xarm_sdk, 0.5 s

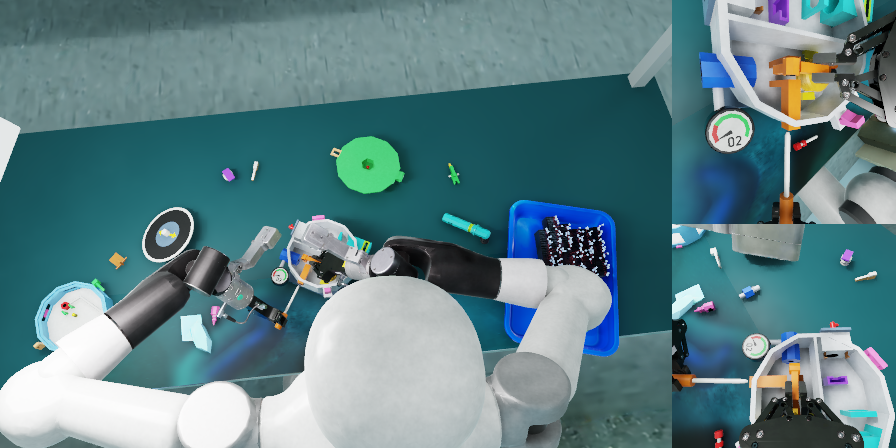R 355 82 128, 35 62 -70, 87 -49 0, 7. L 230 177 103, -24 -44 -87, -42 -76 50, 15. Camera 8 51 1260, 36 -2 -93, -9 -100 -1
right.set_servo_cartesian([354.9, 81.6, 127.7, 179.8, -45.2, 60.6])
right.set_gripper_position(89)
left.set_servo_cartesian([230.0, 177.2, 103.1, 149.9, -0.2, -29.1])
left.set_gripper_position(178)

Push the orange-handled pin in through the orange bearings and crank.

right.set_servo_cartesian([353.3, 81.1, 122.1, 180.2, -44.9, 62.3])
right.set_gripper_position(0)
left.set_servo_cartesian([230.0, 177.3, 103.0, 150.0, -0.2, -29.1])
left.set_gripper_position(0)
